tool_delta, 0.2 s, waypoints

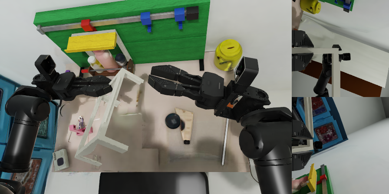R -78 477 224, -93 -21 29, 18 40 90, 27. L -233 541 234, 100 -4 -8, -9 -36 -93, 12. Camera 829, -20 93 32, 98 21 0

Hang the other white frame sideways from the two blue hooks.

R505489525501500500499 L541513496492519494488
